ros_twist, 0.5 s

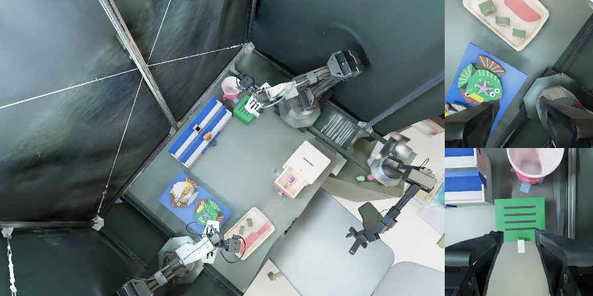R 186 -294 170, 35 -1 -94, -4 -100 0, 37. L -44 296 232, -1 0 -100, -51 86 0, 52. Camera -40 195 1511, 14 -17 -97, -78 -62 -1

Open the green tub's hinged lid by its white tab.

right_twist: {linear: {x: -0.068, y: 0.000, z: -0.043}, angular: {x: -0.04, y: -0.67, z: -0.01}}
right_gripper: {position: 0.042}
left_twist: {linear: {x: 0.000, y: 0.000, z: 0.000}, angular: {x: 0.00, y: 0.00, z: 0.00}}
left_gripper: {position: 0.052}
